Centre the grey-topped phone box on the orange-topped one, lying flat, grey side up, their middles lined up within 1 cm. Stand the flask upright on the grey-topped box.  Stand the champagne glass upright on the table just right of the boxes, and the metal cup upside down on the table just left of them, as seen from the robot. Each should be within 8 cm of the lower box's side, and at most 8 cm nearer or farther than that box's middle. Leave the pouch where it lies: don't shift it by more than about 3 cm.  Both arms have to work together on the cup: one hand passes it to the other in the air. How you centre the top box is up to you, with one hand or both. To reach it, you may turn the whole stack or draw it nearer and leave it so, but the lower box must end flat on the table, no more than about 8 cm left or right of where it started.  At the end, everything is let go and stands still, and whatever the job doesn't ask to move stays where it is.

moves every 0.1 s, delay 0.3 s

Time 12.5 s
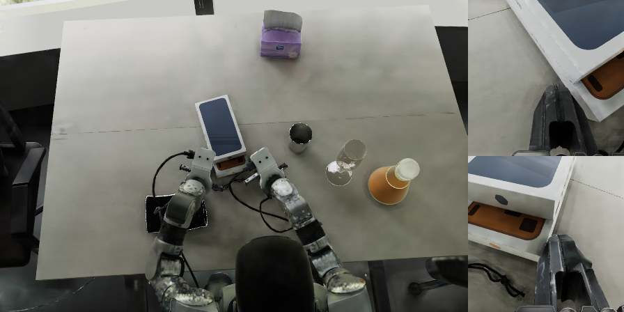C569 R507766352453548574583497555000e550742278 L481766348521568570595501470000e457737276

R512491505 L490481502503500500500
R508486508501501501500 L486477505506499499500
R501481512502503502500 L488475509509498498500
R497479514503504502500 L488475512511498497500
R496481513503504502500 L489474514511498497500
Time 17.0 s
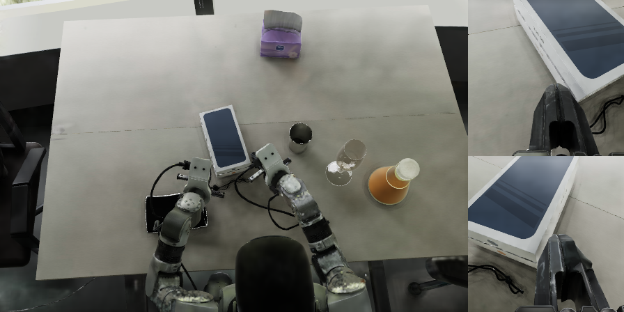C569 R509759353447543573581499559000e553742279 L480757343520558579597499477000e456741268

R507492501 L492484502
R505493501 L494486502
R502496501 L497489503
L499491504
L498491504503501501500
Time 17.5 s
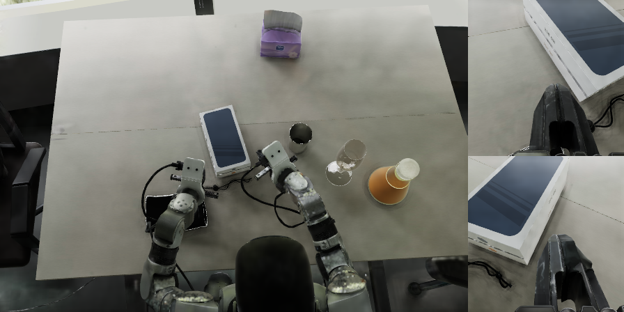C569 R512756353447543573581500559000e555741280 L477755342520557579597498477000e454740267

L498492504
L499492504
L499492504
L499493504
L499493504
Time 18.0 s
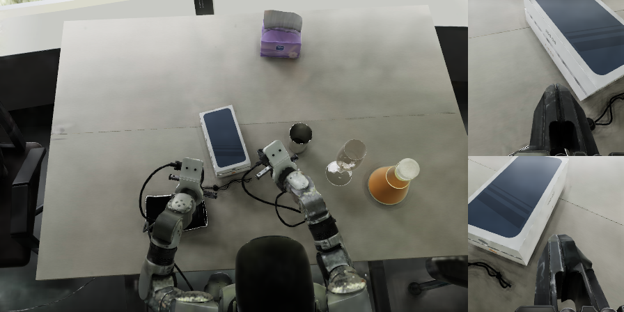C569 R512756353447543573581500559000e555741280 L477755342521557579597498476000e454740267

L499493504
L499493504
L499493504
L499493504
L499493504
L499493504
L499493504
R510498493501501501514 L491490498506499500514
R520495486502502501508 L484487491509498500514
R528491480503503501515 L477483486513497499536
R529488478504503502510 L475479485515498498527
R531487477504504502507 L473477485516497498515
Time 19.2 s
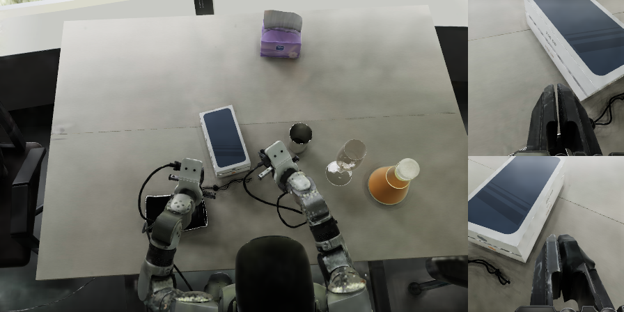C569 R516757351448542574582500557010e557742277 L474754340521555581597498476011e453740263

R531486477504504502514 L473475486517497498527
R532487477503504502513 L474477485516498499526
R533488477503504502507 L473477485516498500515
R522491485503502501500 L481481492512498501500
R522491485503502501513 L486485495509498500512
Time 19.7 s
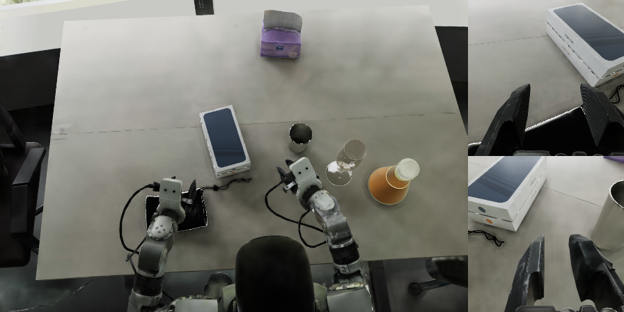C569 R529753342451538578585499553028e564745266 L465749332520540589598496480054e449740249

R526491483503503501513 L488489494507499500512
R534491477503505501507 L486492491507498500507
R523492485503503501500 L488494494505498501500
R524490485504503501513 L492497498503498501500
R528492482503503501513 L495499499
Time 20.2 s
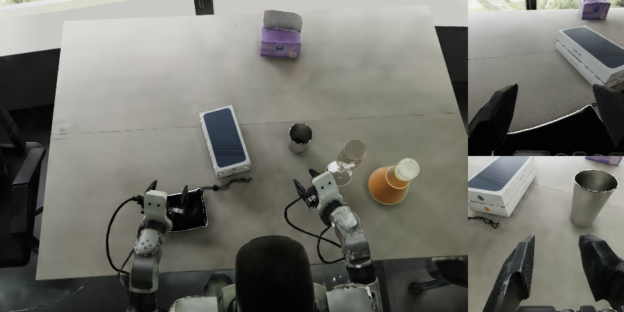C569 R542750333455535582588500548044e570744253 L458743327519526595598497481073e449738240

R535491477503505501507 L496501499
R524491485503503500500 L496501499
R525491485503503500512 L496501499
R529492482503504501512 L496501499
R537492478503505501507 L496501499
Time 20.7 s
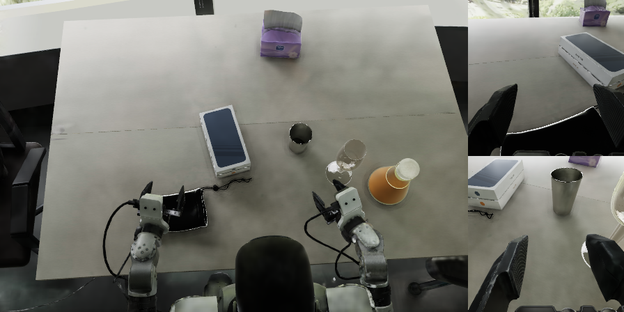C569 R553746325459530586590499544056e572741242 L457742327518523596598497482073e450738238

R526493485503504501500 L497502499
R528494488502505501509 L497501499
R534493489503506501509 L498501500
R542493486503508502505
R531495490502506501500
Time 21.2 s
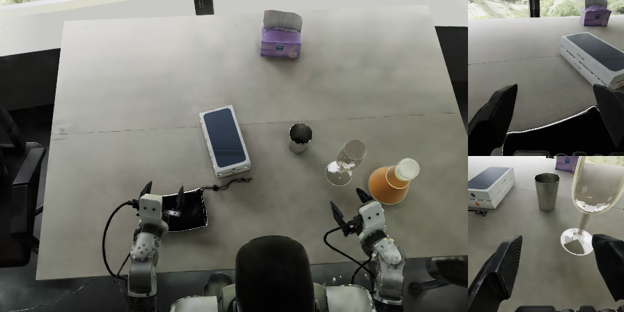C569 R564742319462525589592499540071e573738234 L456742327517523596598498483073e450738238

R532495494503507502500
R537494497504509502500
R546492498505511502500
R533495498502508501500
R531495500502507501500
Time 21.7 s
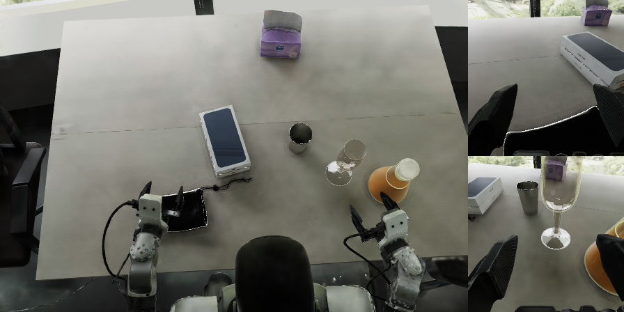C569 R578739316469518593595499531076e573737232 L456742327517523596598498483073e450738238

R529496502503507502505
R531495503503508502500
R528497501502508501500
R524497500501506501500
R516499499501504500500
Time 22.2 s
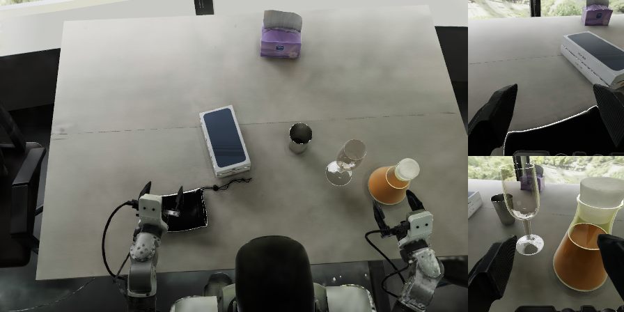C569 R589736317478512597597500522079e574737235 L456742327517523596599498483073e450738238

R514499498500504500500
R513499498500504500500
R514499499500504500500
R514499499500503500500
R513499499500503500500
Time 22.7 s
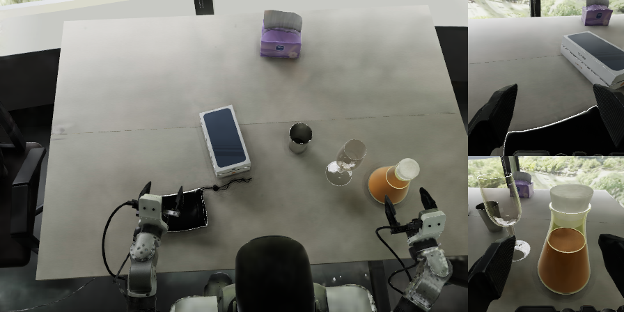C569 R596735319483508598599501517081e576737237 L456742327517523596599498483073e450738238

R513499499500504500500
R511499498500503500500
R509499497
R506500497
R505500497
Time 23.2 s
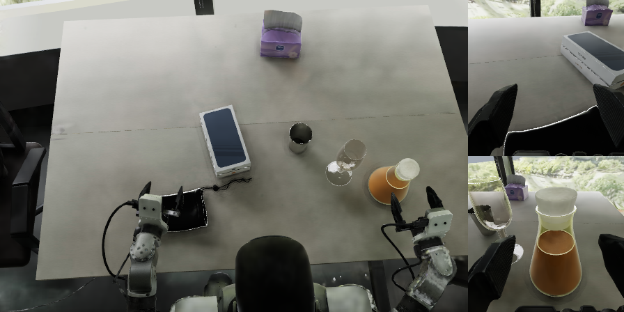C569 R599734320486506599599502514081e577737239 L456742327517523596599498483073e450738238

R504500497
R504500497
R504500497
R504500497
R504500497
R504500497
R504500497
R504501497
R502501498
R502501499
hold
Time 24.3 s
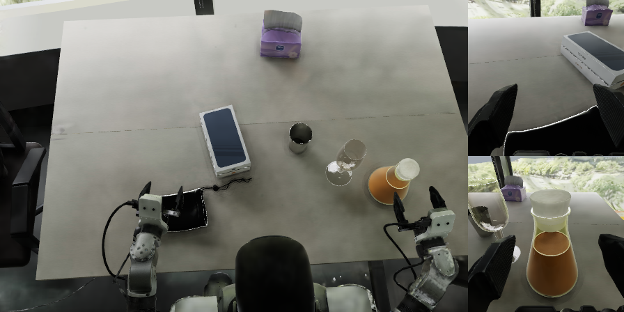C569 R601734319487506599599502513081e577737239 L456742327517523596599498483073e450738238

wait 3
R497502508
R492503518
R489506529
R490508534
R493507531
R494507525
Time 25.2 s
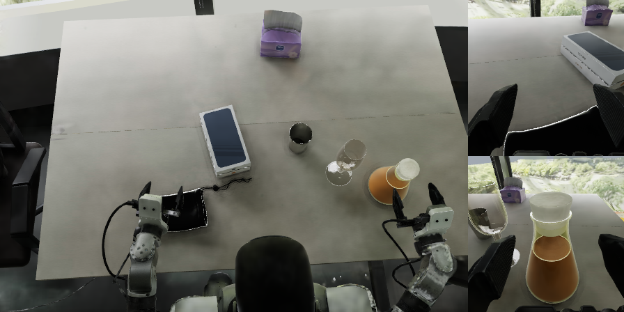C569 R599734324487505599599502513081e577738242 L456742327517523596599498483073e450738238

R496507518
R496506515
R497504509499500499460
R497502505500500499460
R498500503500500499460
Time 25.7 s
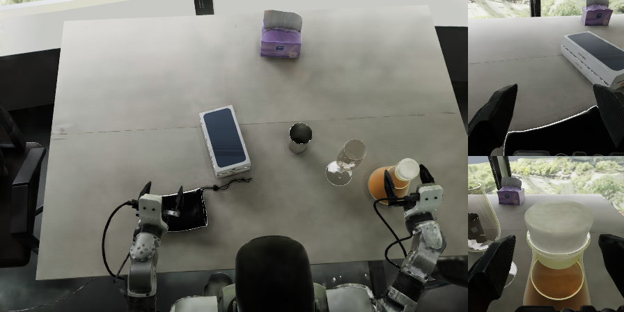C569 R597736335487506599599502512081e578739250 L456742327517523596599498483073e450738238

R498500502500499500460
R497500502500499500460
R497500502500499500460
R497500502500500500460
R496489504503499499490
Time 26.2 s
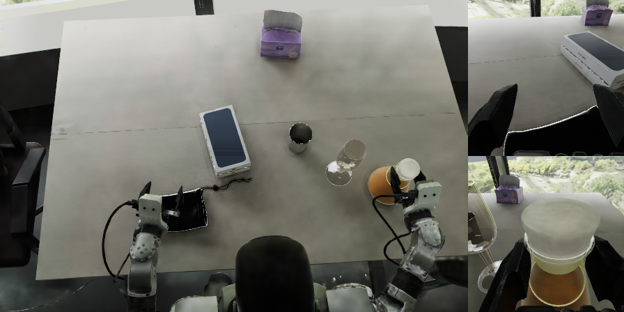C569 R597736335488507599599502512047e578739251 L456742327517523596599498483073e450738238

R496479506507498498490
R491464501506495498490
R487449495506494497490
R476451485507488497490
R467467478507484498490
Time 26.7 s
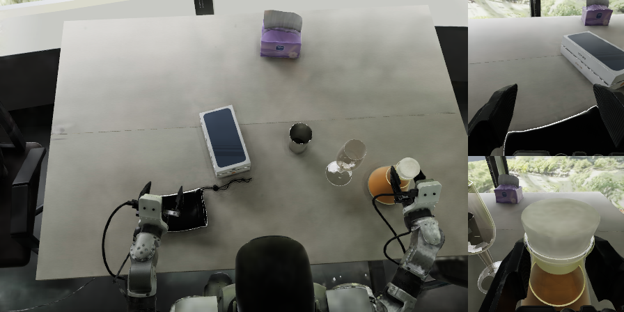C569 R597735336488508599599503512047e579738250 L456742327517523596599498483073e450738238

R469482479505485499490
R468483481505486499490
R466482480506485499490
R466484481506485499490
R464484485505486499490
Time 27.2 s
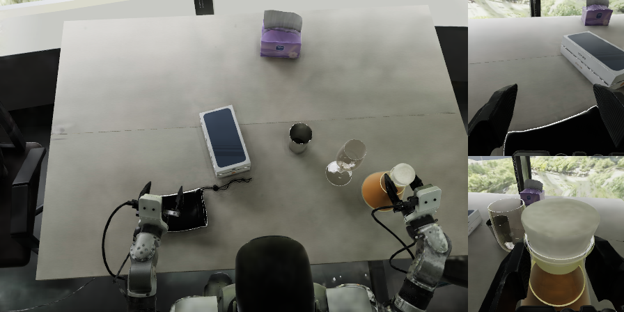C569 R587726327471508596596502529047e581735245 L456742327517523596599498483073e450738238

R460483489506486499490
R456484490505486500490
R454485494505487500490
R454486499504489500490
R454486502504490500490
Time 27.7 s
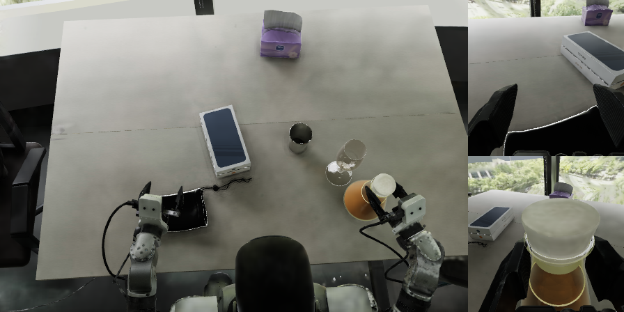C569 R574723321455506589589501545047e580735241 L456742327517523596599498483073e450738238

R467488501504492501490
R467488504503493501490
R465488508503495501490
R456486510504493501490
R467490505504494501490
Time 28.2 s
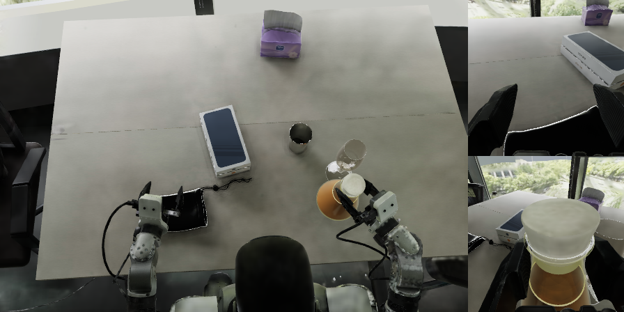C569 R556721321443506582582502557047e580736244 L456742327517523596599498483073e450738238

R469491509503496500490
R468489514503499501490e500500528
R460485518504498501490e497500537
R469489510504497502490
R471491513503499502490
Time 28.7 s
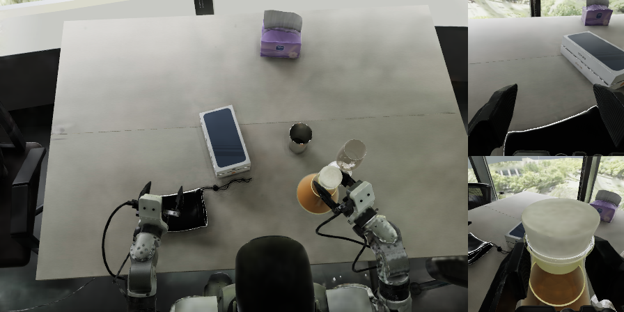C569 R543718326439506579580500561047e579738253 L456742327517523596599498483073e450738238

R471489519504501502490
R464485524505501502490
R475489516504501502490
R474492516
R472488520504502501490e483496529
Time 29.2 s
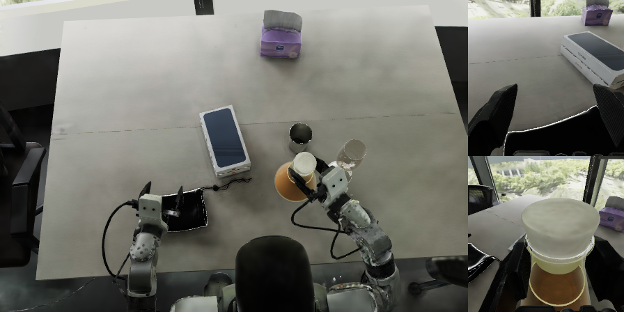C569 R529716333437505578578501563047e576738266 L456742327517523596599498483073e450738238

R463483525505501502490
R473484517505501503490
R473484517505501503490
R471481520506502503490
R463478525506501503490
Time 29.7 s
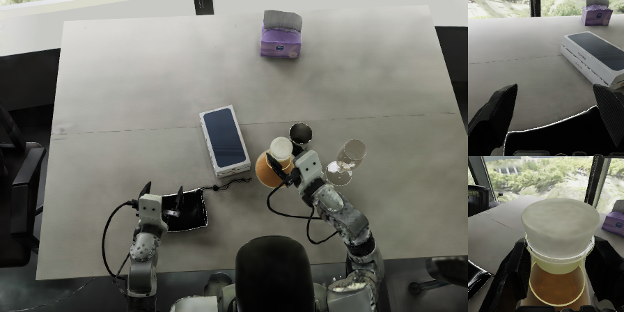C569 R517717341439508579579501561047e569737278 L456742327517523596599498483073e450738238

R473480516506500503490
R474481517506501502490
R471478520507502503490
R461474523508501504490
R471474515508500504490
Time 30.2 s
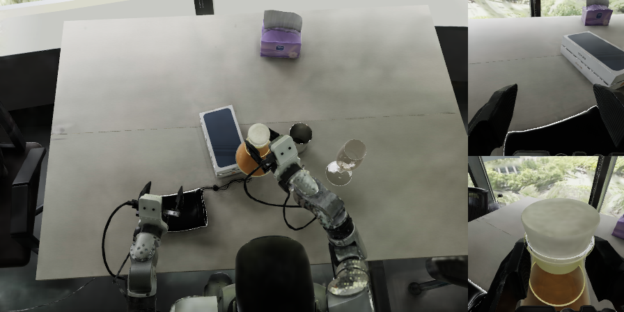C569 R508717349441509580580501560047e560735286 L456742327517523596599498483073e450738238

R472476515508501503490
R469475519508502503490
R460470522508501504490
R465479518509500504490
R473490514508500503490
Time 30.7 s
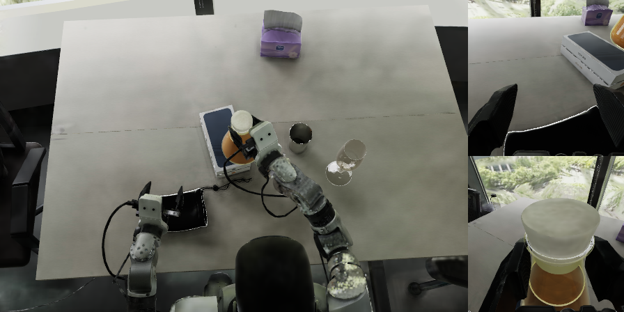C569 R497717359445510583583501555046e551732291 L456742327517523596599498483073e450738238

R484496508508500502490
R488493503509498502490
R488481498511497504490
R488481496509497503490
R491486496506498501490
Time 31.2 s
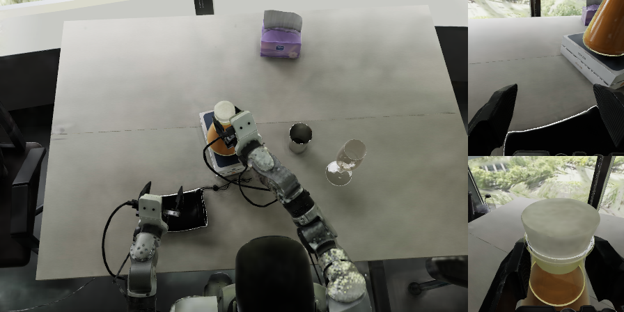C569 R490723366447510584585503553046e543729294 L456742327517523596599498483073e450738238

R491490496505498500490
R490490496504497500490
R490493496503497499490
R491495496502498499490
R490498496501498498490
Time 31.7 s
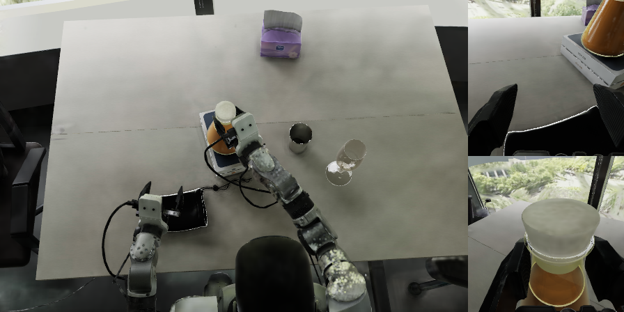C569 R490723366447506584585503553046e544730293 L456742327517523596599498483073e450738238

R491501496501498498490
R492502496501498497490
R492502496501498497490
R491502496500498497490
R491502496500498498535
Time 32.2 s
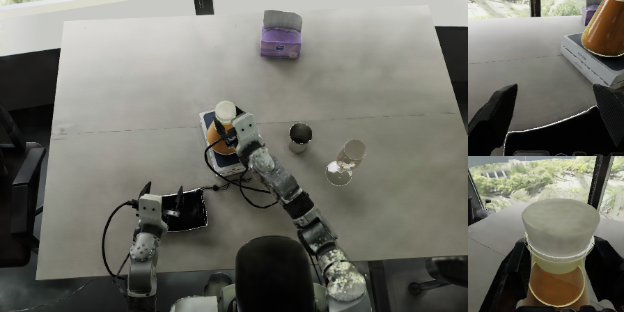C569 R490723366447506585585503553046e544730293 L456742327517523596599498483073e450738238

R492502496500498497535
R492500496500498498529
R490492496503497499509
R490490496503497499500
R490490496503497499500
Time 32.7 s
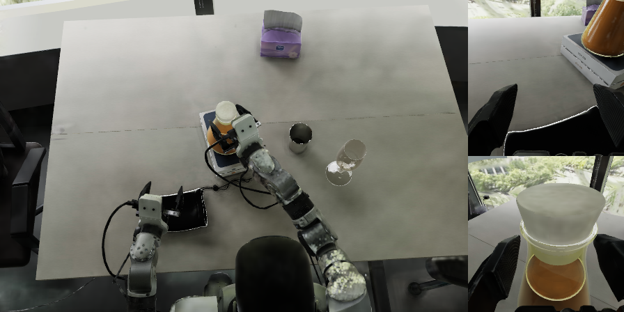C569 R490726366447509585585503553079e544730292 L456742327517523596599498483073e450738238

R490490496503497500500
R490490496504498500500
R490489496504498500500
R491489497503498499500
R491490496503497499500
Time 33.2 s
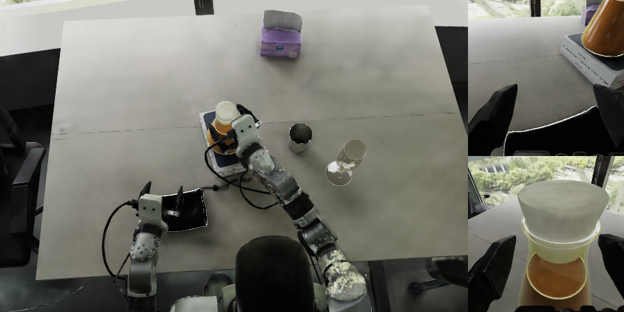C569 R490726366447510584585503553080e544730292 L456742327517523596599498483073e450738238

R490490496503497499500
R490488496504498500500
R490489497504498500500
R490489497504498500500
R490489496504497500500
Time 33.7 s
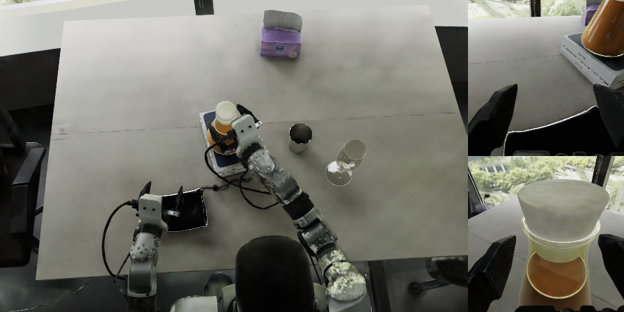C569 R490726366447510584585503553080e544730292 L456742327517523596599498483073e450738238

R491490496503497499500
R490489496503497499500
R490490496503498499500
R490490496504498500500
R490489496504498500500
R490489496504497500500
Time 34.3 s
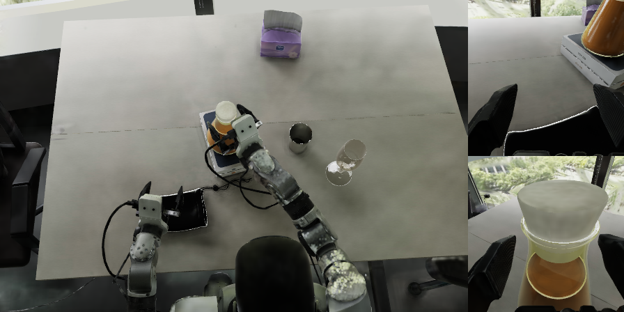C569 R490726366447510584585503553080e544730292 L456742327517523596599498483074e450738238

R490489497503497499500
R490489496503497499500
R497488488503498500500
R505487479504498500500
R513485470504498500500
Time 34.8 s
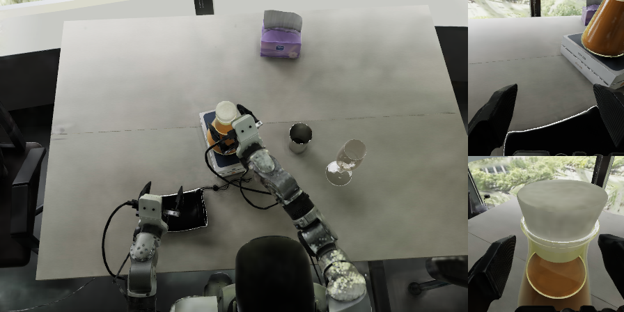C569 R490726366447510584585503553080e545731291 L456742327517523596599498483074e450738238

R516484467503498499500
R510483469503497500500
R517489479500501500500
R524497486498506499500
R525501491497507499500
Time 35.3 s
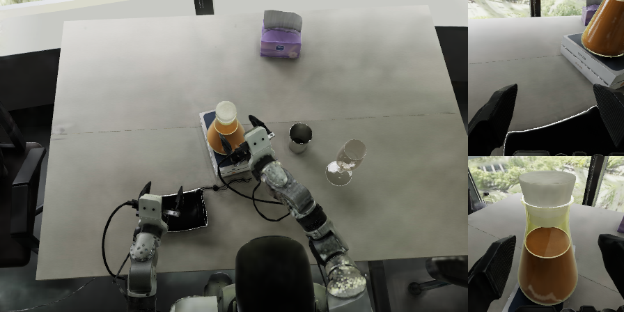C569 R499726356447510584585502553080e552736287 L456742327517523596599498483074e450738238

R526504495496509499500
R529508499495511498500
R525508501495510498500
R526509501494511498500
R527512502493513498500
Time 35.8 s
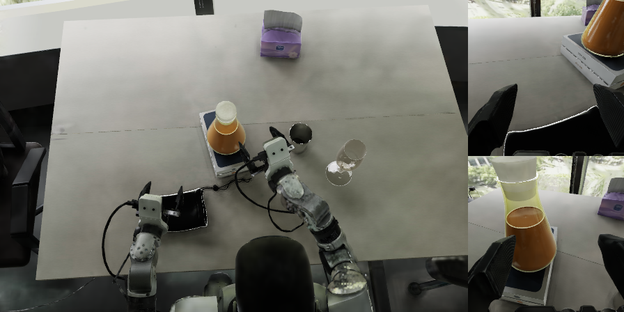C569 R512730353460519590591504540080e557740282 L456742327517523596599498483074e450738238

R520508501495510498500
R518509501494511498500
R519512500493513498500
R514509500494510498500
R512509500494510498500
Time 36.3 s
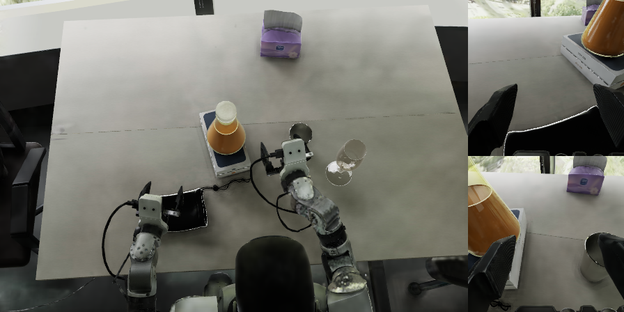C569 R525736353478530593597504522080e557741279 L456742327517523596599498483074e450738238

R510509501494510498500
R507508501494509498500
R506506501495508497500
R504504501496507498500
R503504501497506498500
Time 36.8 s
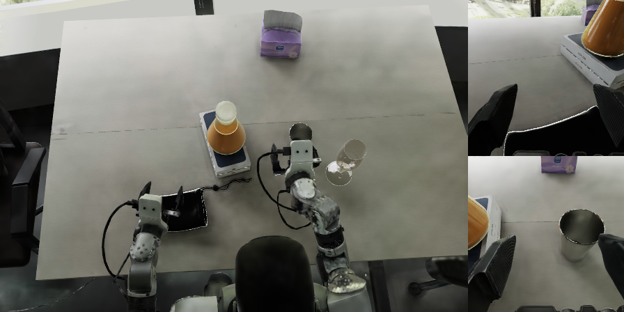C569 R534743353496541591600503503080e554742278 L456742327517523596599498483074e450738238

R501502502498505498500
R499500502498504498500
R498499501498503498500
R499499501499503498500
R499500501499504498500
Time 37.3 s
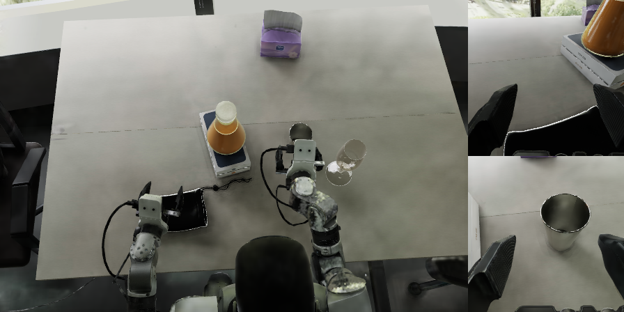C569 R537747353506548587600502492080e551742279 L456742327517523596599498483074e450738238

R496497502
R494495503
R493492503
R492493502502498500500
R492492502502498500500
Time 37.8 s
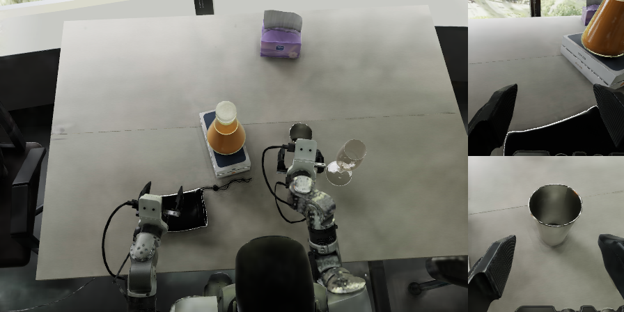C569 R540749352512552585599500486080e549742279 L456742327517523596599498483074e450738238

R491492502502497500500
R491492502503497499500
R491492503503497499500
R491491503503498499500
R490492502502498499500
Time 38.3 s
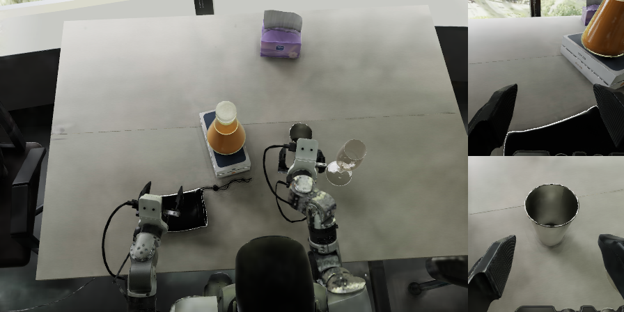C569 R540749352513552584599500485080e549742279 L456742327517523596599498483074e450738238

R490492502502498499500
R490493502502497500500
R490493502502497500500
R490493502502497500500
R492495510502498499500
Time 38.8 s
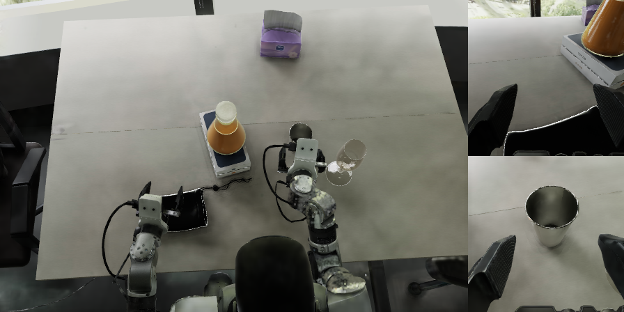C569 R540749352513552585599500485080e549742280 L456742327517523596599498483074e450738238

R493498519502497499500
R493503527503498499500
R494507529503498499500
R493507525503498499500
R493503521502498499500
R493500516503498499500
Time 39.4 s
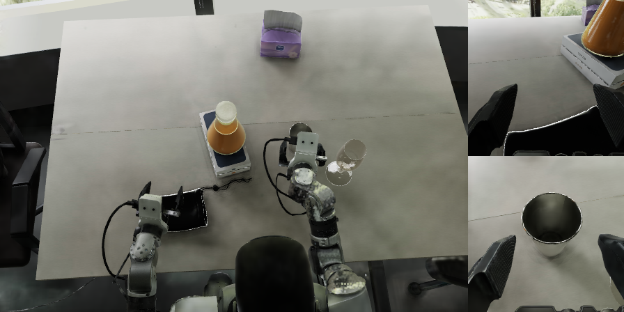C569 R541752359513552584599500485080e551740282 L456742327517523596599498483074e450738238

R492498514503497499500
R492495510503497498460
R491491507503497498460
R491490505503498498460
R491489504503498498460
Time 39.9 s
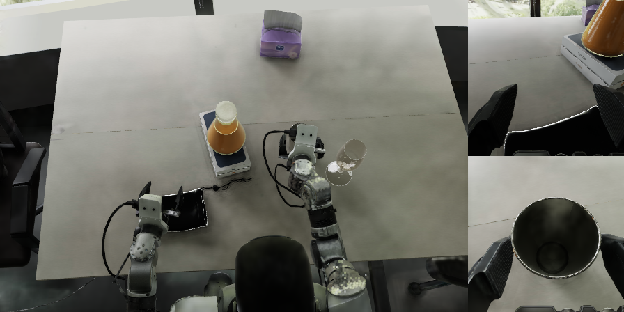C569 R542757365513553584599500485066e551738285 L456742327517523596599498483074e450738238

R491489504503498498460
R490489504503497499460
R490477504504497499490 L504499499500501496500
R489465504504497499490 L508497498500502492500
R486456498506494505490 L515495496501504485500
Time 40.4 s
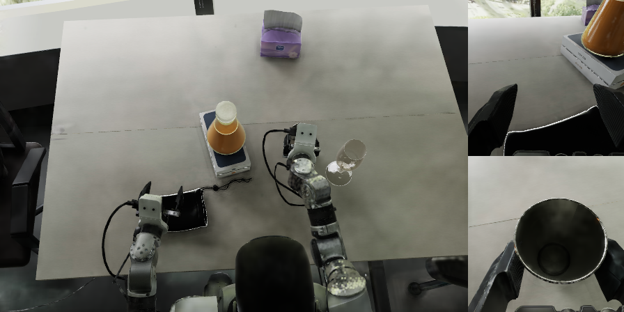C569 R542757365513553584599500485058e551737286 L456742327517523596599498483074e450739238

R482456493508491510490 L520493495501505480500
R479463488510488515490 L522492494502505477500
R477472486511487516490 L522492493501506477500
R476476484511486517490 L523492493502506476500
R475475484512486518490 L523492493501506477500
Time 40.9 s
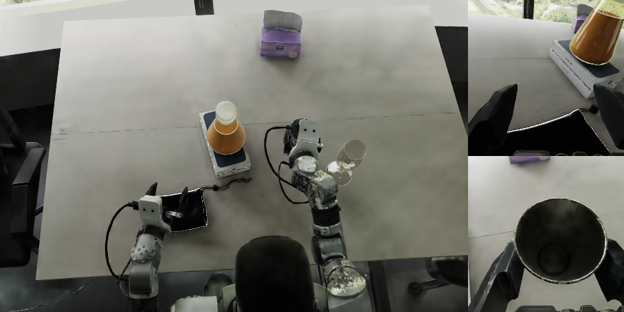C569 R540746363505550587599508489058e552737286 L460741326524519595596482480074e452740237

R476474485512486518490 L524492494501506476500
R476474485512487518490 L524491493502506477500
R475475484512487518490 L524491493502506476500
R475475483512487519490 L526491493502507476500
R475476483512486519490 L526490493502507476500
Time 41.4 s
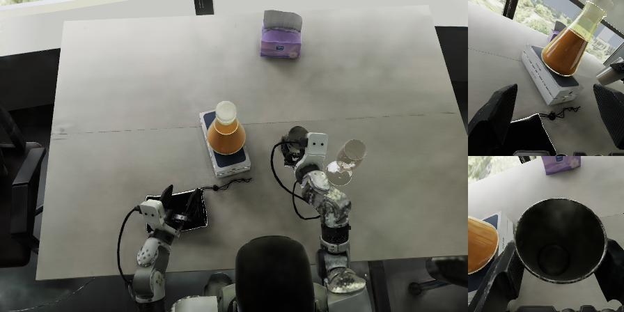C569 R533740355478536591593535509058e554743277 L468738323535505594582449473074e458743236

R476475483512486519490 L526491493501507476500
R476475483512486519490 L526491493501507476500
R476476481511486520490 L527491493502507476500
R476477481511487520490 L527491492502507476500
R477477481511487520490 L526491492502507475500
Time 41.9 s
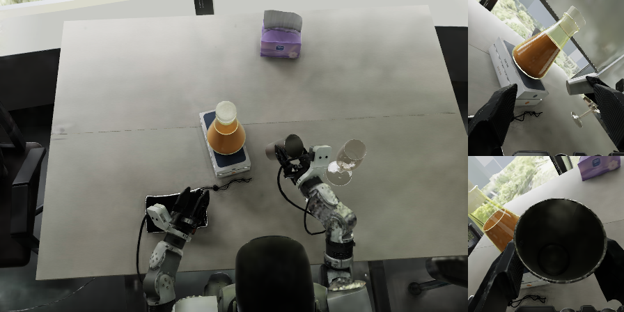C569 R528736349458518589580554527058e556746270 L475735321539492592561428467074e464746235

R477476480512486519490 L526490493502507475500
R476478479511486519490 L525491493502507475500
R476479479511486519490 L526491493502508475500
R476479479510486520490 L526491493502508475500
R481484485508489514490e491501496 L519493494502506483500e509500497
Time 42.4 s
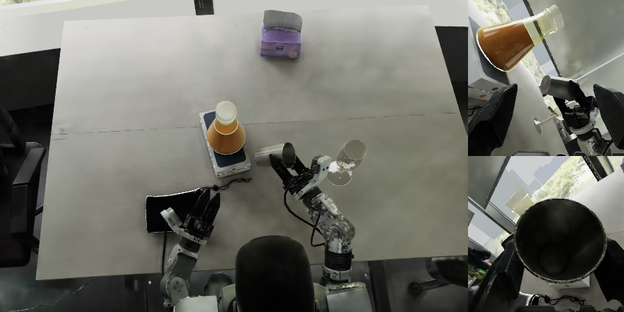C569 R521729341442490581555569547058e554748262 L485732319540474588528412461074e473748234

R486489491505493507490e493500500 L512495496501504491500e498499497
R485488489506493508490 L514494496501504489500
R486490491505494507490e494500499 L512495497501503489500e502499498
R485488488506492510490 L515495496501504486500
R484488489505492509490 L514495495501505488500
